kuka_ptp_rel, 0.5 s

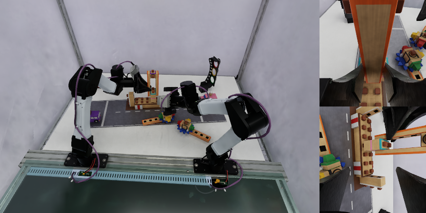R joints 33 72 33 17 -25 -70, 299 -59 150, 47 81 -35, 59 1 81, 87. L joints -14 117 64 48 69 2, 415 37 141, 12 -99 -3, -99 -12 4, 31. Camera -459 -83 819, 72 5 -69, 6 -100 -1

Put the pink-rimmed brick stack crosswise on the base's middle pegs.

R: PTP_REL {A1 0.01, A2 -0.06, A3 -0.02, A4 -0.01, A5 -0.03, A6 0.01}
R: GRIP(87.6)
L: PTP_REL {A1 0.07, A2 0.24, A3 -0.17, A4 1.16, A5 0.19, A6 -0.64}
L: GRIP(0.0)
